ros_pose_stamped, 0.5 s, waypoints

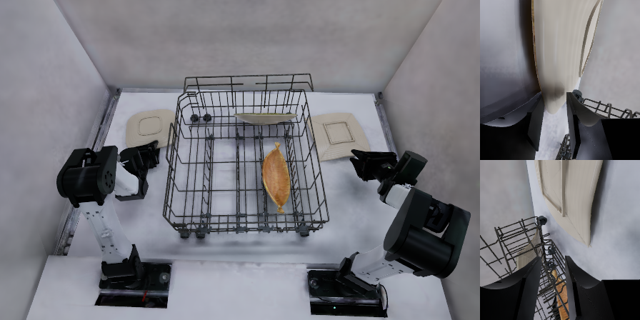R 384 -381 103, 87 12 -48, -48 -5 -88, 27. L 458 337 20, 90 17 -41, 40 7 91, 26. Camera -89 -16 873, 50 3 -86, 3 -100 -1
right_pose: {position: {x: 0.3842, y: -0.3807, z: 0.1034}, orientation: {x: -0.644, y: 0.572, z: -0.328, w: 0.388}}
right_gripper: {position: 0.0266}
left_pose: {position: {x: 0.4581, y: 0.3365, z: 0.0201}, orientation: {x: 0.537, y: 0.644, z: 0.420, w: 0.347}}
left_gripper: {position: 0.0256}

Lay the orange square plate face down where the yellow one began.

right_pose: {position: {x: 0.3843, y: -0.3807, z: 0.1041}, orientation: {x: -0.646, y: 0.569, z: -0.331, w: 0.386}}
right_gripper: {position: 0.0275}
left_pose: {position: {x: 0.3948, y: 0.3268, z: 0.0564}, orientation: {x: 0.566, y: 0.682, z: 0.357, w: 0.293}}
left_gripper: {position: 0.0266}
